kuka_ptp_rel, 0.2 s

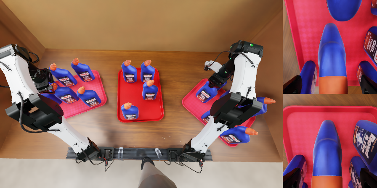R joints -23 120 125 -93 1 -67, 368 -402 202, 2 0 -100, 69 -72 2, 69. L joints 37 120 125 -95 0 -75, 318 476 210, 2 0 -100, 92 39 1, 69. Camera 5 6 811, 42 -1 -91, 1 -100 1

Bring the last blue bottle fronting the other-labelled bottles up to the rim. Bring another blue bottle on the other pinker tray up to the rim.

R: PTP_REL {A1 0.03, A2 -0.45, A3 -4.48, A4 3.28, A5 0.09, A6 0.36}
R: GRIP(28.4)
L: PTP_REL {A1 -0.05, A2 -0.87, A3 -4.92, A4 3.45, A5 0.01, A6 -0.05}
L: GRIP(28.6)
